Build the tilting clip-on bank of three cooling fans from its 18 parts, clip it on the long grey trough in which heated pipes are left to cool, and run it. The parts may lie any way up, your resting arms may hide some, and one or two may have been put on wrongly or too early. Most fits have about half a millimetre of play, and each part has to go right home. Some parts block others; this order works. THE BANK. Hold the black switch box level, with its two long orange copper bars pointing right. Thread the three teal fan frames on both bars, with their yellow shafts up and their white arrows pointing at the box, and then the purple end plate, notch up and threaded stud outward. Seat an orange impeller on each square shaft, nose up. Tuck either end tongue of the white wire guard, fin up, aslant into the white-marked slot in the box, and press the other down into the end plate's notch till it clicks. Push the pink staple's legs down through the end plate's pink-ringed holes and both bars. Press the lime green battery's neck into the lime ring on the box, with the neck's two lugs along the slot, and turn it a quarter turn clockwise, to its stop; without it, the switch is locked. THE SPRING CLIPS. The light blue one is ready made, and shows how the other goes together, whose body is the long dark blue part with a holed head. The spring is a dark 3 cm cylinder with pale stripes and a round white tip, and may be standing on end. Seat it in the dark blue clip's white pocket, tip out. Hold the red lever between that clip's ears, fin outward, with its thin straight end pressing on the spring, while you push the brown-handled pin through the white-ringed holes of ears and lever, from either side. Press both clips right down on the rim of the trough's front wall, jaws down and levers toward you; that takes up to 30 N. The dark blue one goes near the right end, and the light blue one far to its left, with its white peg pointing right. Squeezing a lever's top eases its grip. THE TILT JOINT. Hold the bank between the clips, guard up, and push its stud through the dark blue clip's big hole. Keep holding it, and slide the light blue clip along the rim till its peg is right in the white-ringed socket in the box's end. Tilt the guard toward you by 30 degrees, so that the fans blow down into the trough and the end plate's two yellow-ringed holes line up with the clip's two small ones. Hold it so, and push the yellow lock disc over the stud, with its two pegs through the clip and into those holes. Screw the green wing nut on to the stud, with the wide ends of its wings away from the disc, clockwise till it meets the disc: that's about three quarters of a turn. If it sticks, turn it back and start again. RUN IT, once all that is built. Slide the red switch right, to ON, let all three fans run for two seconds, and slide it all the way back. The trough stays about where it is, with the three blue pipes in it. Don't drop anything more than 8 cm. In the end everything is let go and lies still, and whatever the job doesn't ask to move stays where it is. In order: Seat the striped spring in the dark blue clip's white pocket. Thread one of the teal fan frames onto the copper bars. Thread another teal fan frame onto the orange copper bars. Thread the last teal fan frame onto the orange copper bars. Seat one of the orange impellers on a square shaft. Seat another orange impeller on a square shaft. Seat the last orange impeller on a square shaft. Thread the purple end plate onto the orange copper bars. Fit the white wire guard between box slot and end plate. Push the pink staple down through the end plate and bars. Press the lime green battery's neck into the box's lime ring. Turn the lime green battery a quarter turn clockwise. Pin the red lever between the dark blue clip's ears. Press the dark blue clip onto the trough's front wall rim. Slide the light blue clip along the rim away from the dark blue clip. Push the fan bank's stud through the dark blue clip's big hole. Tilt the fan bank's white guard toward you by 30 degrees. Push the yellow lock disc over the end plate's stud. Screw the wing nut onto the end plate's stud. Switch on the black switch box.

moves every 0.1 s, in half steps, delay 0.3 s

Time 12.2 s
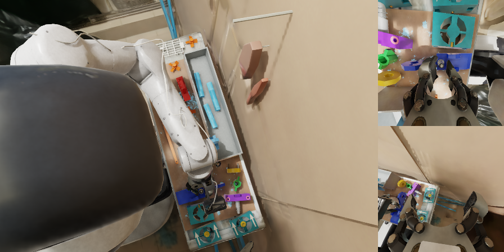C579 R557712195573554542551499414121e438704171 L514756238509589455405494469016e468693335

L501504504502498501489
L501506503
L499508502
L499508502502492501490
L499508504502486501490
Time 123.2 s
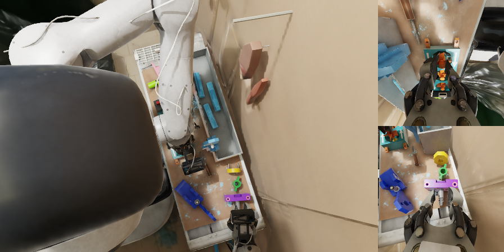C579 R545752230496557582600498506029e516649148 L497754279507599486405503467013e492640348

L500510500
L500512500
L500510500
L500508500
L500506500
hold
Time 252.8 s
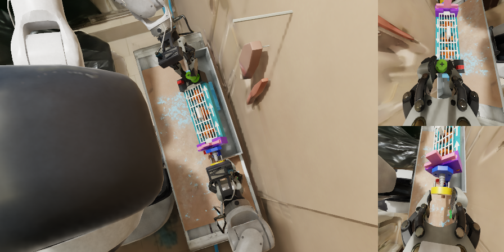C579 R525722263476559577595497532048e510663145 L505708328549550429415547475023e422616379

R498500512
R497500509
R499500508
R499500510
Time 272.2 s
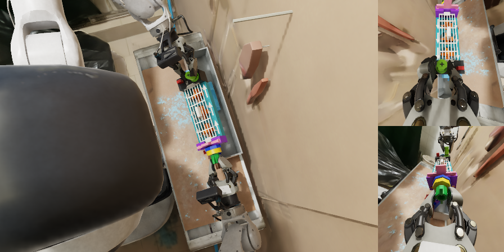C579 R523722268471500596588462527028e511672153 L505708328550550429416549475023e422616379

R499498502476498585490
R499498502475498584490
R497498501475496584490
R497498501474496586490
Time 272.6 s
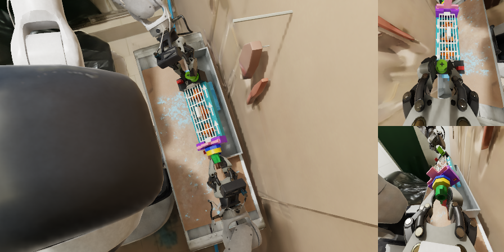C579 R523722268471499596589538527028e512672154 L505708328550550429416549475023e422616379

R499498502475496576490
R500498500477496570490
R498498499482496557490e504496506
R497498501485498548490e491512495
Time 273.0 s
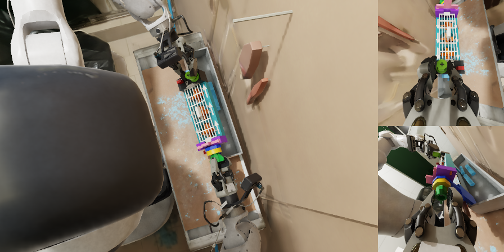C579 R523721269471499596559578519028e516668156 L505708328550550429416549475023e422616379

R500496500490500541490
R500496500490500539490
R499498502491498533490
R499498502492498529490e486518491
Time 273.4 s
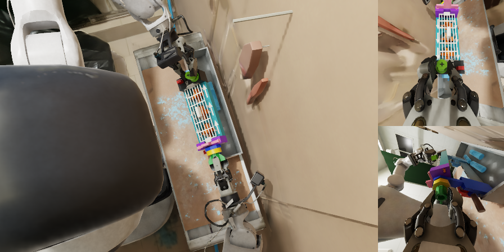C579 R523722269470499596519598507028e518666158 L505708328550550429416549475023e422616379

R497498501497500516490e485518488
hold
hold
hold
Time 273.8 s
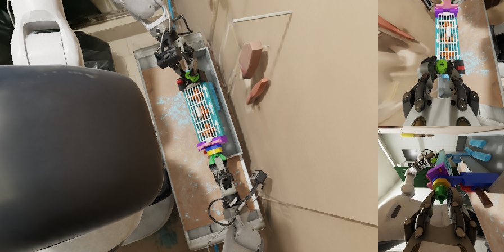C579 R523722269470499595500600501028e518667158 L505708328550550429416549475023e422616379

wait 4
R499498502500498500514 L500500500500500500514
R500498500500498500514 L500500500500500500511
R500498500500500500511 L500500500500500500509
R504502499
R504502499
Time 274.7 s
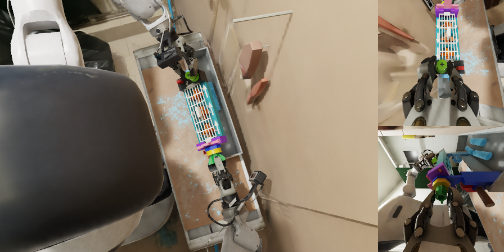C579 R522721269469498595499600502039e517668158 L504708328550550429416549475032e422616379

R504502499
R503502499
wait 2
R509502482 L486484523
R513502462 L469468546
R519502452 L453466526511494500494
R519502452 L441468492519488500494
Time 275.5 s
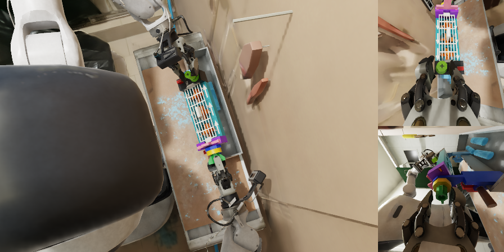C579 R523721268469498595499600501040e517668157 L503707329550549429416549475033e422611377

R519502452e474508472 L446508473514492503500e519442469
R517500453e472510471 L464552481508496503500e525506507
R511502470 L475564487
R504504489 L486550491
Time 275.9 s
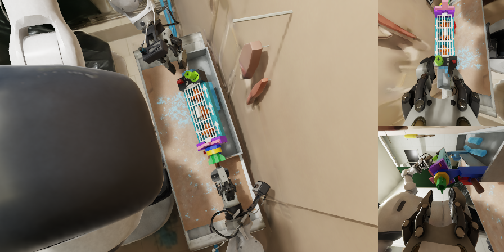C579 R526721259469498595499600501040e515667154 L495702332554554436418552475028e424599372

L498526499
L501506498
hold
hold
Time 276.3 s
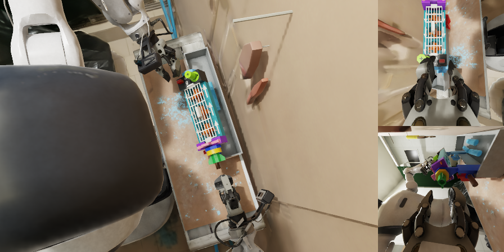C579 R528722254470499595499600501040e512668150 L491712330554556437418551475028e426603375

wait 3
L505508498502498501500
L510514495
L507512492
L504506495
L504506499
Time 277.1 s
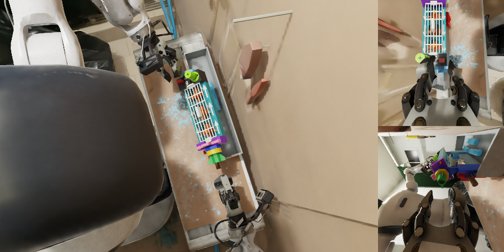C579 R528722254470498595499600501040e512668150 L492714330555557439418551475028e426604375

L505508498
L505510498
L505510498
L506510500
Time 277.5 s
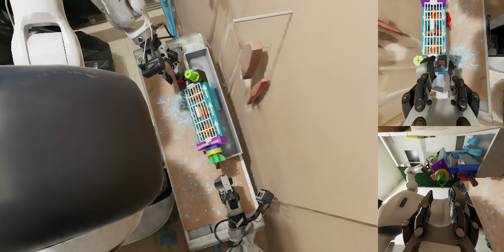C579 R528722254470498595499600501040e512668150 L493715328555557438418551475028e426607377

L504506499
L502504501503500499472
L500502500502500501472
L499500497500500500485
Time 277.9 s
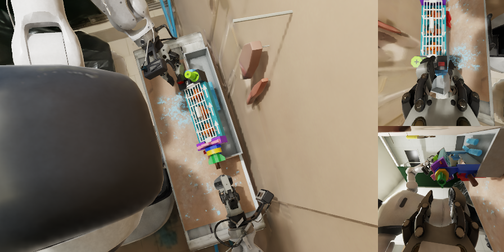C579 R528722254470498595499600501040e512668150 L495717328555557438418551475028e426609378

L499500497500502500485
L499500497500502500485
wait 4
L499500496
L501500492
L502500488
L503500486
L501500490
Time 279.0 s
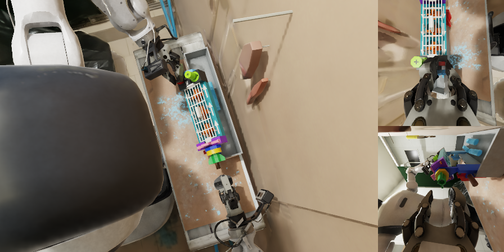C579 R528722254470498595499600501040e512668150 L495717328554557439418552476015e425610378

L501500490
L502500488
L501500490
L500500494
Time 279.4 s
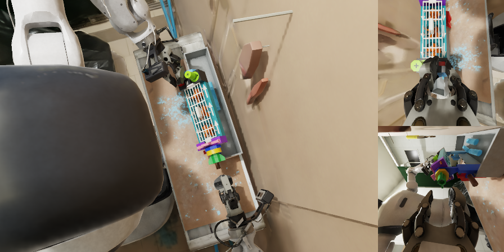C579 R528722254470498595499600501040e512668150 L495717326554557439418552476015e425611378

L499500496
L499500496
L499500496
L499500496
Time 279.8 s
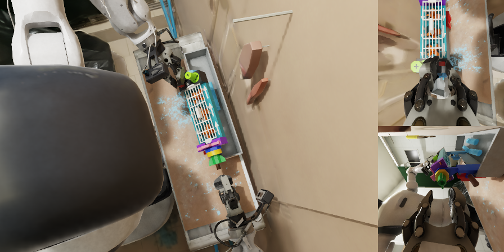C579 R528722254470498595499600501040e512668150 L496717325554557439418552476015e425611378

L499500496
L499500496
L499500496
L499500496
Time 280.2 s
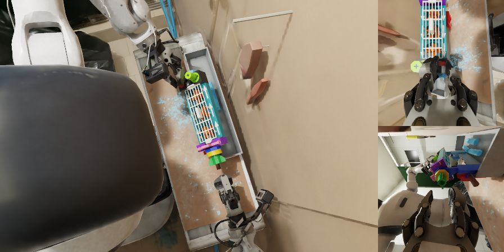C579 R528722254470498595499600501040e512668150 L496717325554557439418552476015e425611378

L499500496
L499500496
L499500496
L499500496
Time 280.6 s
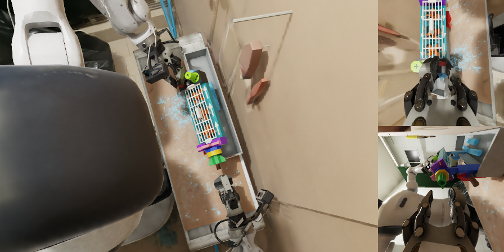C579 R528722254470498595499600501040e512668150 L496717325554557439418552476015e425611378

L499500496
L499500496
L499500496
L499500496
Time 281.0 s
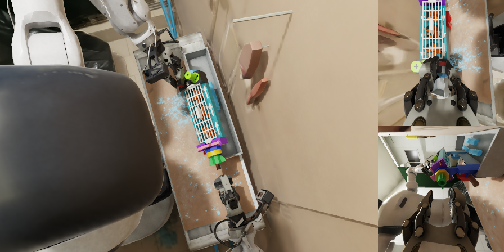C579 R528722254470498595499600501040e512668150 L496717325554557439418552476015e425611378

L499500496
L499500496
L499500496
L499500496
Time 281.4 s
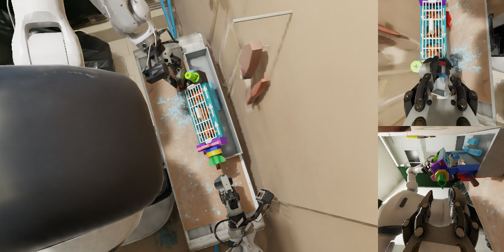C579 R528722254470498595499600501040e512668150 L496717325554557439418552476015e425611378

L499500496
L499500496
L499500496
L499500496
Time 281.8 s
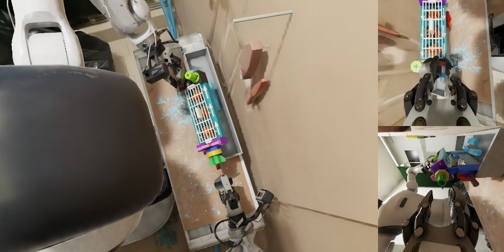C579 R528722254470498595499600501040e512668150 L496717325554557439418552476015e425611378

L499500496
L499500496
L499500496
L499500496
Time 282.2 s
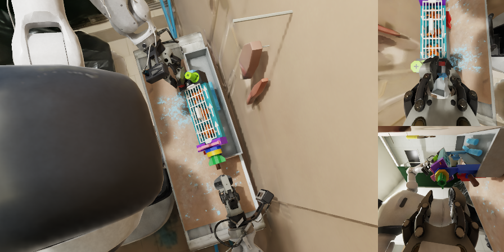C579 R528722254470498595499600501040e512668150 L496717325554557439418552476015e425611378

L499500496
L499500496
L499500496
L499500496
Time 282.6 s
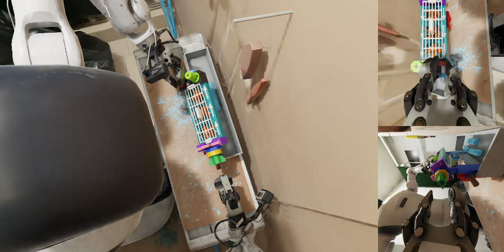C579 R528722254470498595499600501040e512668150 L496717325554557439418552476015e425611378

L499500496
L499500496
L499500496
L499500496
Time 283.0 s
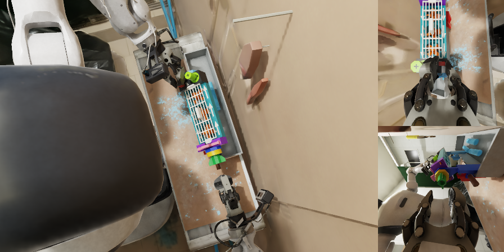C579 R528722254470498595499600501040e512668150 L496717325554557439418552476015e425611378

L499500496
L499500496
L499500496
L499500496
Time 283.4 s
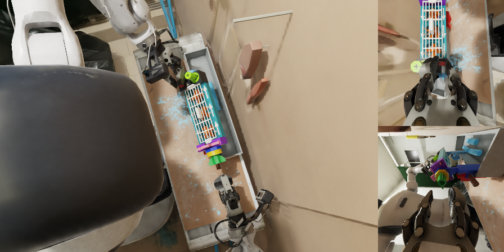C579 R528722254470498595499600501040e512668150 L496717325554557439418552476015e425611378

L499500496
L497500501
L496500505
L498500506
L499500508
L498500512
L498500512
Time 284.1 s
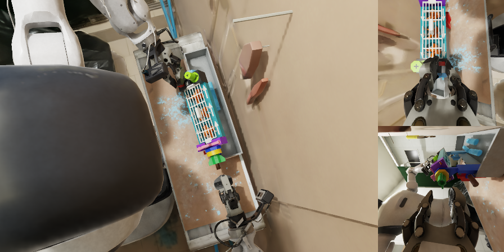C579 R528722254470498595499600501040e512668150 L495717325554557438418552476015e425611378

L498500512
L499500515
L499500515
L500500511
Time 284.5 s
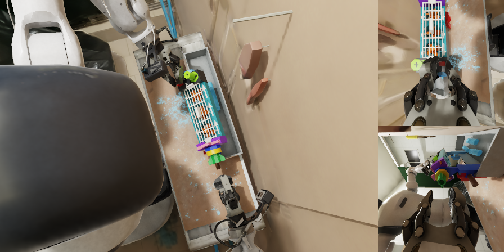C579 R528722254470498595499600501040e512668150 L495717327554557438418552476015e425610378

L502500507
L502500505
L502500505
L501500504
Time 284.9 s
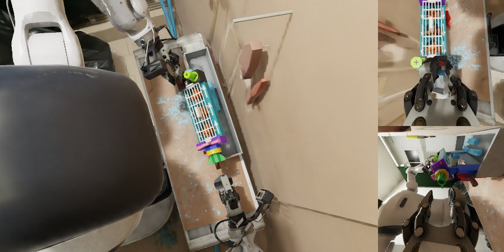C579 R528722254470498595499600501040e512668150 L494717328554557438418552476015e426610378

L501500504
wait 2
L501500503500498500514
L501500503500498500513
L500500500500500500510
hold
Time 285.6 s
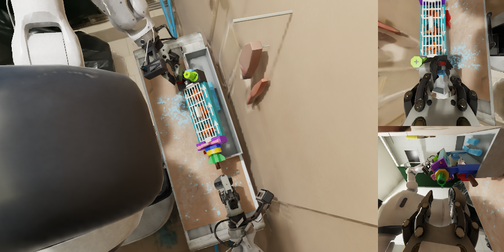C579 R528722254470498595499600501040e512668150 L494717328554557439418552475016e426610378

hold
hold
hold
hold
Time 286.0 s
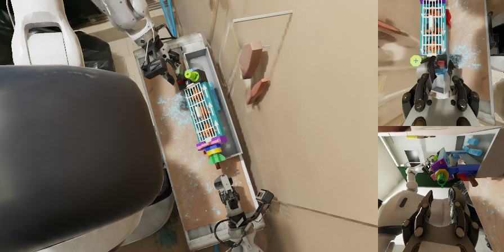C579 R528722254470498595499600501040e512668150 L494717329555557439418552475026e426608377

hold
L487484500
L474466501500498500500
L461456516
L455450531
L454450539
L454450539e515434452
L472472524e516462472
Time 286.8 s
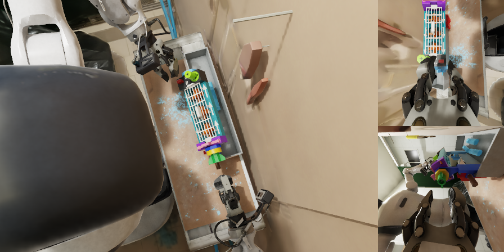C579 R528722254470498595499600501040e512668150 L488708331555556438418552475026e427598372

L490496509
hold
hold
hold
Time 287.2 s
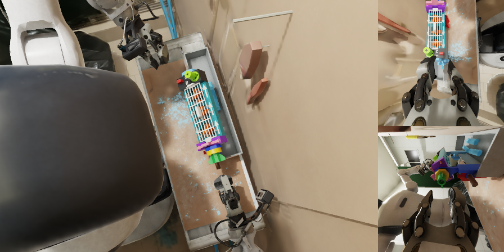C579 R528722254470498595499600501040e512668150 L482702336555557439418552475026e429589365

hold
hold
hold
hold
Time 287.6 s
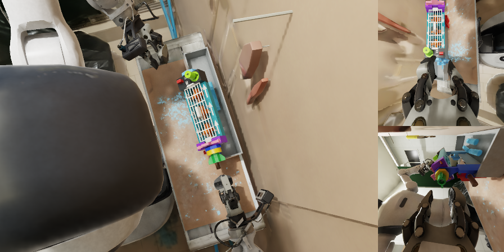C579 R528722254470498595499600501040e512668150 L482702336555557439418552475026e429589365

hold
hold
hold
hold
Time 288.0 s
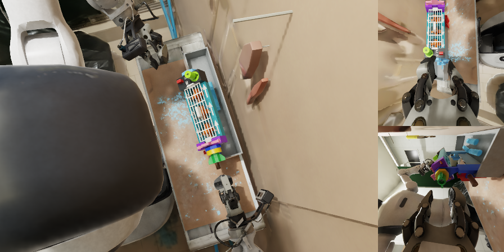C579 R528722254470498595499600501040e512668150 L482702336555557439418552475026e429589365

hold
hold
hold
hold
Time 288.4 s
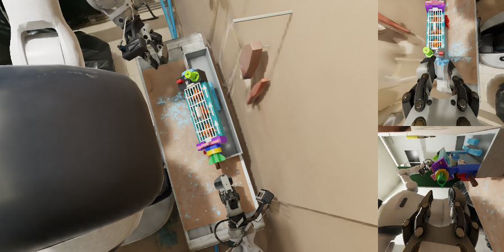C579 R528722254470498595499600501040e512668150 L482702336555557439418552475026e429589365

done
